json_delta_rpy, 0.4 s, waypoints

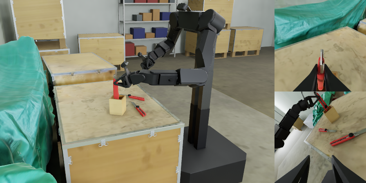R 407 -132 177, 51 82 -26, 54 -54 -64, 40. L 717 182 198, 77 -55 -32, -56 -83 7, 12. Base. Camera 1046 1471 628, -32 -88 -34, -94 34 0

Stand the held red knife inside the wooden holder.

{"left": {"position": {"x": 2.8, "y": 5.0, "z": -43.4}, "rotation": {"roll": 0.3, "pitch": 0.5, "yaw": 0.5}, "grip": 0.00}, "base": {"forward": 0.0, "left": -0.1, "turn_left": 0.0}}
